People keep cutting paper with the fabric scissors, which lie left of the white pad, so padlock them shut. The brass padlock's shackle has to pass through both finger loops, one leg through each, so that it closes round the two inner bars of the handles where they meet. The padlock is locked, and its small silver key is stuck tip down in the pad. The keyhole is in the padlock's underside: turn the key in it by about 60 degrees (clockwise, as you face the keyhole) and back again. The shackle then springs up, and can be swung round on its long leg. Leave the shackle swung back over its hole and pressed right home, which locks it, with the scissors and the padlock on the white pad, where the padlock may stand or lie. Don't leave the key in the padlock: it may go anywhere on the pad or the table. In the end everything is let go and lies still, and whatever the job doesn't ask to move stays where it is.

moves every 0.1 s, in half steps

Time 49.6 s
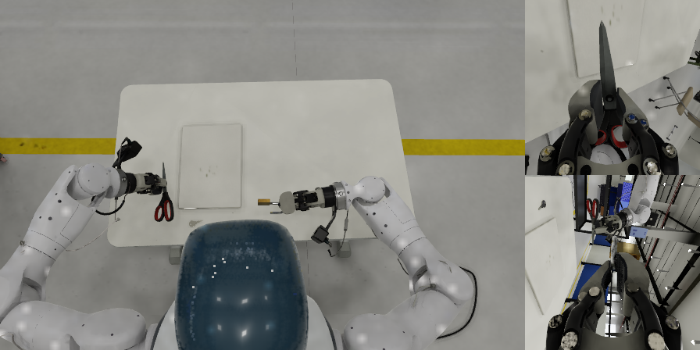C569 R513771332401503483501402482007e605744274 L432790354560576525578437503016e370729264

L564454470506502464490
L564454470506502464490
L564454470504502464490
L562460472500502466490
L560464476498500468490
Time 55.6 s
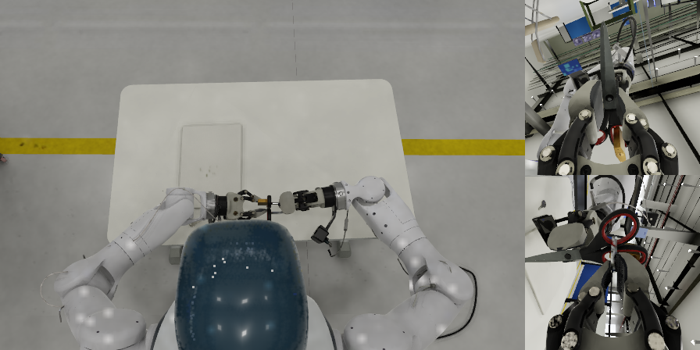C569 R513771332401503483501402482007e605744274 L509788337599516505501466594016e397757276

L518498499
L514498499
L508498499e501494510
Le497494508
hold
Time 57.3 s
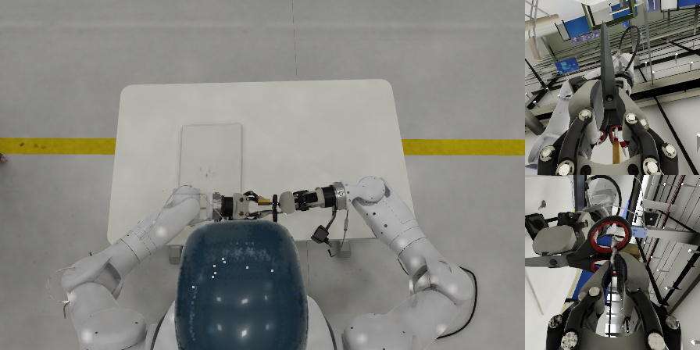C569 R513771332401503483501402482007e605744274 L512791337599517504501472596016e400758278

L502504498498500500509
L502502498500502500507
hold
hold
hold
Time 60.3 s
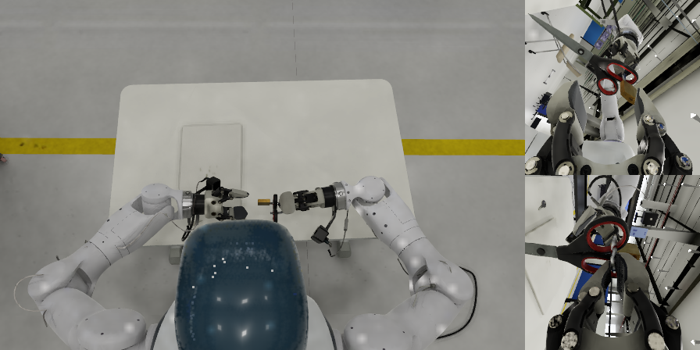C569 R513771332401503483501402482007e605744274 L494779335600508503504418557060e386750274

L502474498536504496500
L502474498536504498500e500506494
L502474498536506498500e502506494
L504474498534506494500
L504474496534504494500
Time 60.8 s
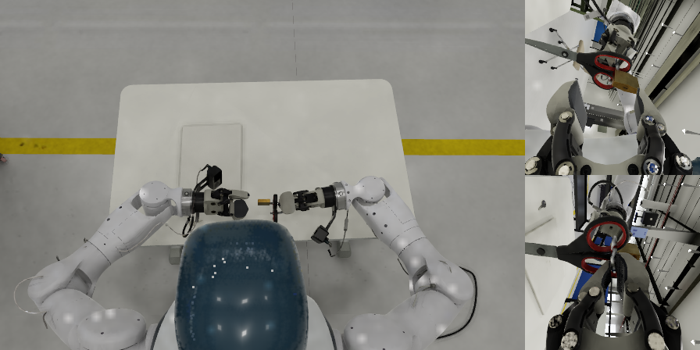C569 R513771332401503483501402482007e605744274 L495773335600504501504404527060e386750273

L502474498536504496500
L502474498536504496500
L502474500536504498500
L502474500536506498500
L502472500536504496500
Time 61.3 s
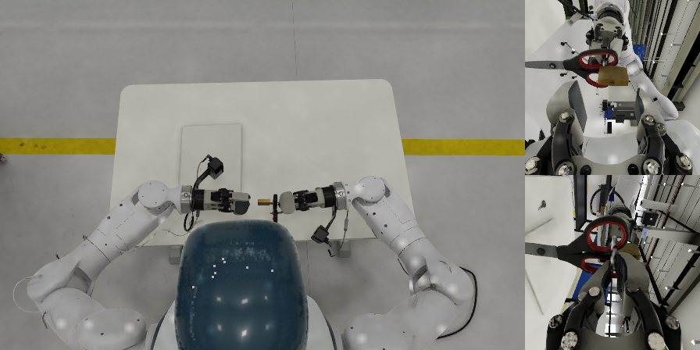C569 R513771332401503483501402482007e605744274 L495768334600502498502400495060e386749274

L502484502520502497500
L502492500
hold
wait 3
L512500495
L523504490498498500500
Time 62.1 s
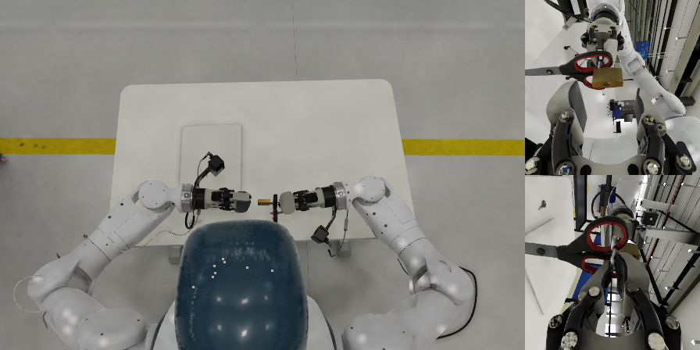C569 R513771332401503483501402482007e605744274 L497766334600502498501401489060e386749274

L521504487
L517506489498500500495
L519504493498500500495
L519504493
L512502495
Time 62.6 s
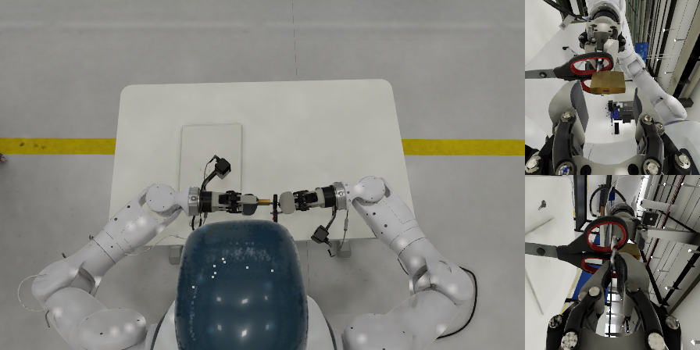C569 R513771332401503483501402482007e605744274 L501767332600501498501400490056e388751275

L512502497
L514502497
L518502497
L516502499
L508502499500500500460
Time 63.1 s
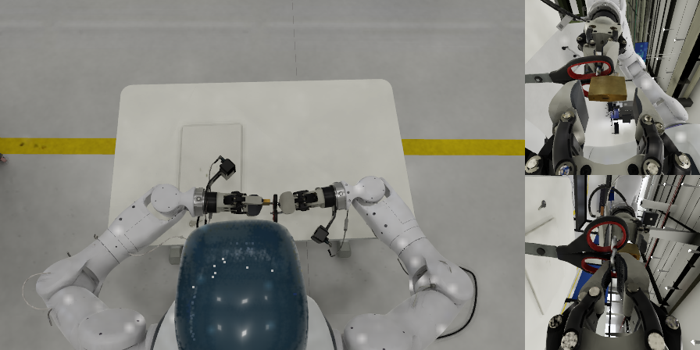C569 R513771332401503483501402482007e605744274 L504767332600501498501400490056e389752275

L502502500500500500460
L500500500500500500460
L500500500500500500460
L500500500500500500460
L500500500500500500460
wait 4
R500498498484500501494 L500500498516500499490
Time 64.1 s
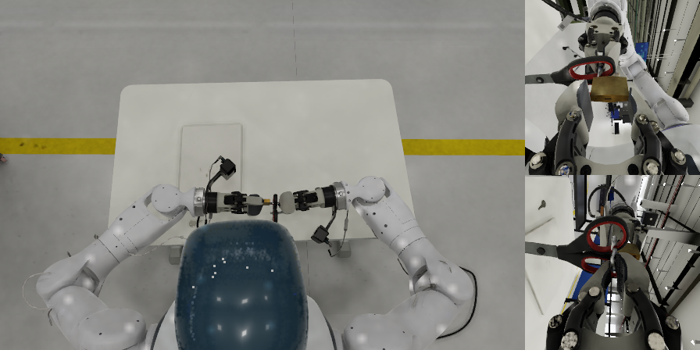C569 R513770332401502483501401484007e605744274 L504767332600501498501401488044e389752275

R500496498468500502494 L500500496532500498490
R500498498462500501494 L500502496536500498490
R500498498464500502494 L500502496536500500490
R500498500464500502494 L500502496536500500490
R498498500462498501494 L498502496536500500490
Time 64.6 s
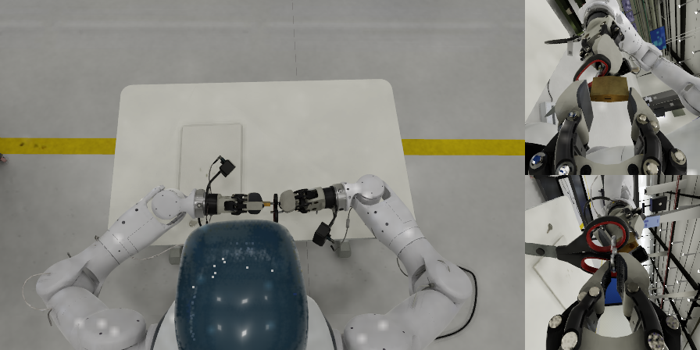C569 R513770332401496484501402517007e604744274 L504768331600502498501410456044e389752275

R498496500462498501494 L498502496536500500490
R500496500464500502494 L498502496538500501490
R500496498464500502494 L500502494536500498490
R500496500462500501494 L500502494536500498490
R502496500462500501494 L500504496536500500490
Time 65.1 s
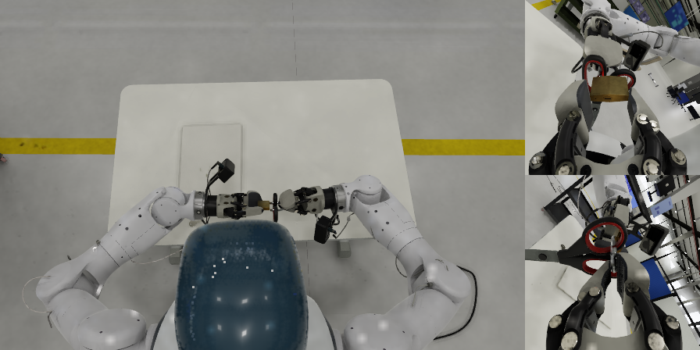C569 R513768332401490486501413550007e604744274 L504769330600503499501431428044e389753273

R502496500464500502494 L500504496536500500490
R502498500480500501494 L500502496520500499490e509516489
Le509512491
hold
hold
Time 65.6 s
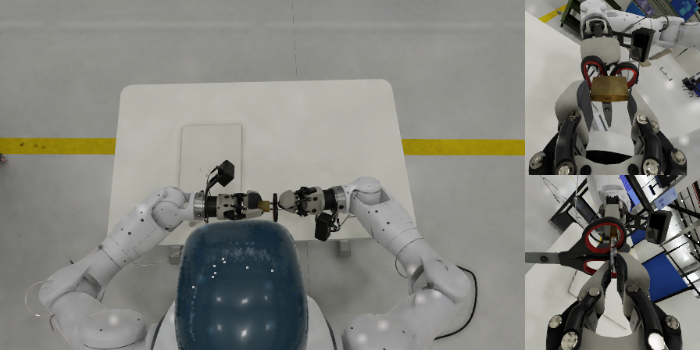C569 R513768332402489487501420560007e604744274 L504769330600503499501440420044e390755272

hold
hold
R500498500
R498500500498500502494 L502500500
R496500500 L504500500
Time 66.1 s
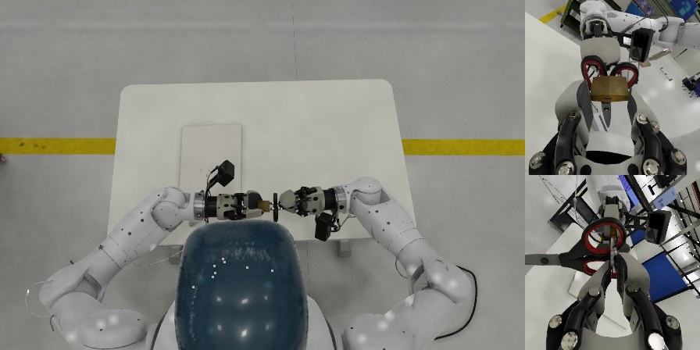C569 R513768332402488487502420561007e604744274 L504769330600502499501440420044e390755271

R494502500 L506502500
R490502499502500500494 L508502499
R490500499 L508500499
R490500499 L506500498
R492500499498498500494 L506500498
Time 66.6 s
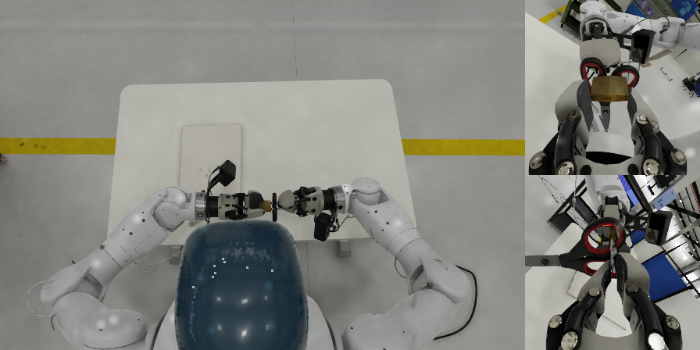C569 R512768332402488487502420560007e604745274 L505769330600503499501440420044e391756272

R492500499 L506500498502502500490
R494500500496500500494 L506502498504502500490
R494500500 L504500498
R494500498502500500494 L504500498498500500490
R494500498 L504500496
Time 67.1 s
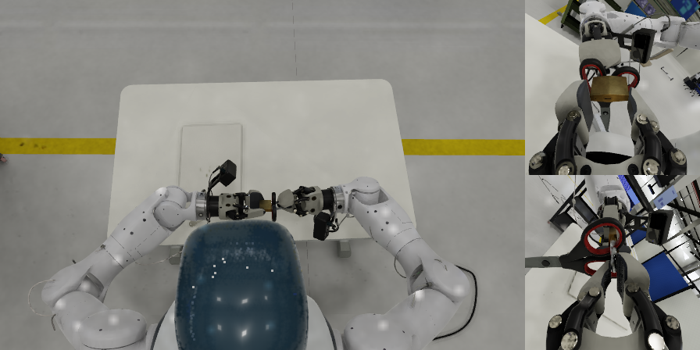C569 R512768332402488487502421561007e604745274 L505769331600503499501441419043e391756272

R494500498 L504500496
R494500498 L504500496
R494500498 L504500496
R494500498 L504500496
R494500498 L504500496
R494500498 L504500496
R494500498 L504500496
R494500498 L504500496
R494500498 L504500496
R494500498 L504500496
R494500498 L504500496
R494500498 L504500496
R498500498 L502500498
R500500498 L498500498
R502500498 L496500498
R504500498 L494500498
R504500498 L496500498
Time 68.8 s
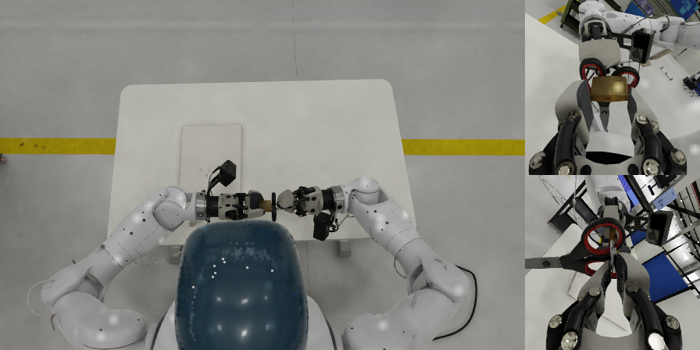C569 R512768332402488487502421561007e603745275 L505769330600503499500441420043e391756272

R504502500 L496500500
R506502500 L496502500
R506502500 L496502500
R504502500 L496502500
R504502502 L496502502
R506502502 L496502502
R506502502 L496502502
R506502502 L496502502
R506502502 L496502502
R504502502 L496502502
R504502502 L496502502
R506502502 L496502502
R502502502 L500502502
R500502502 L502502502
R500502502500500500514
R500502502500500500514
R500502502500500500511
hold
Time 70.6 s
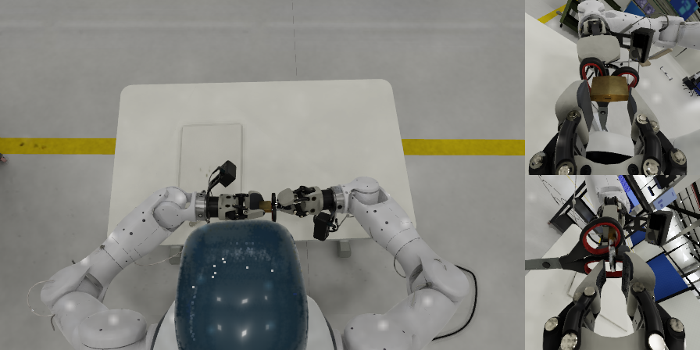C569 R512768332402488487502421561019e603745275 L505769330600503499500440420043e391755271

hold
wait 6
R518502501 L482500503500500502490
R534504504 L464500504502498504490
R548506507500502498508 L447500510503490514490
R550506507500502498508 L441500516504482522490
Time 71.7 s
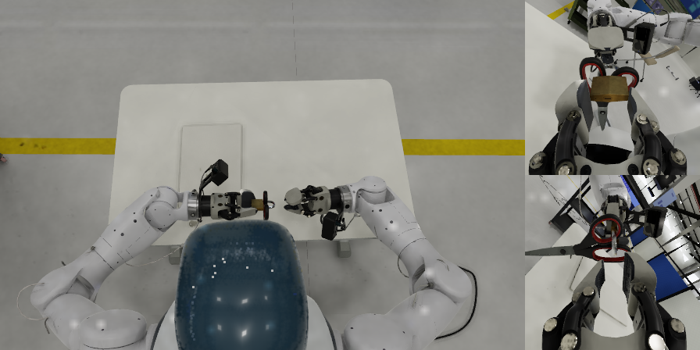C569 R518768333402488486502421561024e604744274 L498769332599509504509441419043e386752269

R558506508500502498510 L436500520506478528490
R562506508500502500506 L434500520506478530490
R566506507500502500509 L434500520506478530490
R568506507500500498507 L436500520506478532490
R542502505 L437500518506478532490
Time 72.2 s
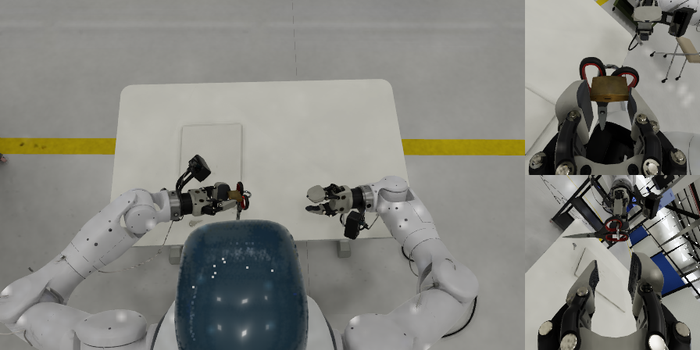C569 R533769334402488487502420560037e607740274 L482770338590535525540451422043e374740263

R514502503 L437498518506480530490
L436500520506478532490
L438500520506478532490
L438496520506480532490
L438496520506478532490
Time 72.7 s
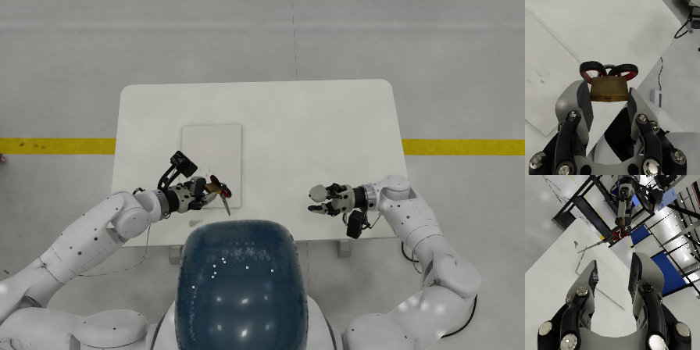C569 R534769334402488486501420560037e607737276 L466771344570557543567470432043e368729260

L438496522506478530490
L440496520506480530490
L438496522506478532490
L440494522508478533490
L456500527506484526490
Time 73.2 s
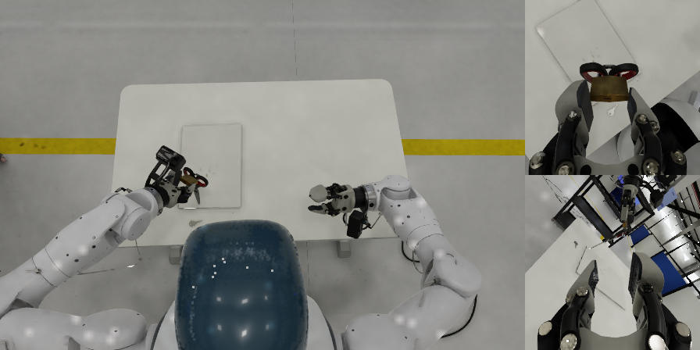C569 R534769334402488486501420561037e608737276 L450771350541570558584494447043e367726260

L474508530503488520490
L503518544501492508490e528552536
L526524554e539564545
L538528559
L538526561
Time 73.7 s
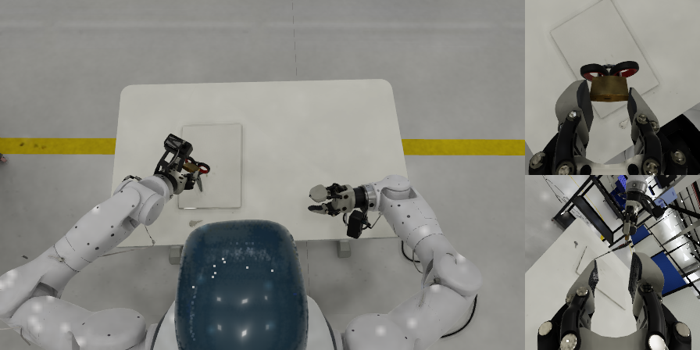C569 R534769334402488486501420561037e608736276 L453777362534572560587500451043e374736269

L527514542
L525520540
L527532548
L523526538
L524528536
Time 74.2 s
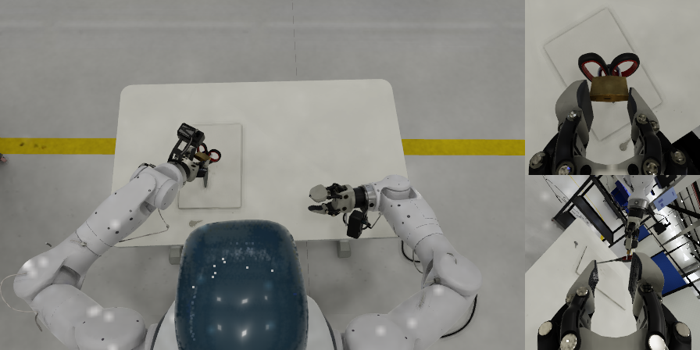C569 R534769334402488486501420561037e608736276 L459783373534572560587500451043e383742277

L523540544
L522536534
L520540529
L518552533
L514548523
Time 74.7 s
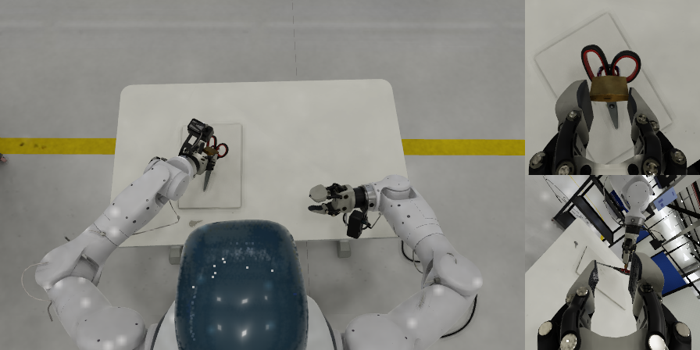C569 R534769334402488486501420561037e608736276 L463794381534572560587500451043e391747283

L515548521
L514554525
L511546517
L507540509
L503538508
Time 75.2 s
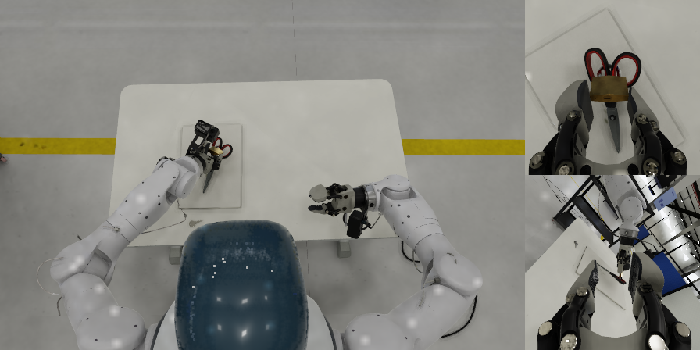C569 R534769334402488486501420561037e608736276 L466804386534572561587500451043e397751285

L502540504
L502526502
L502522500e512514497
L502520502e512514495
L500520500
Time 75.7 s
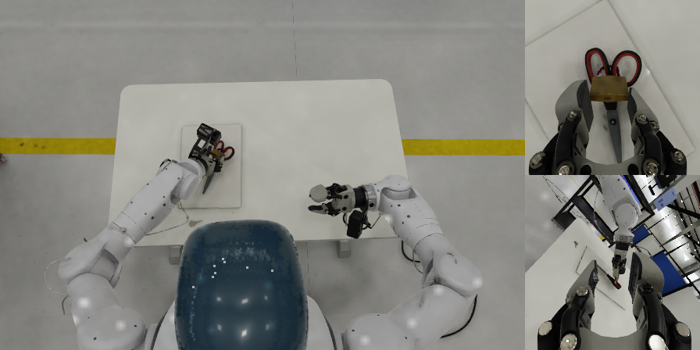C569 R534769334402488486501420561037e608736276 L467811387534572560587500451043e400753285

L500514502
L498514502
L498516500
L498518498
L500514498
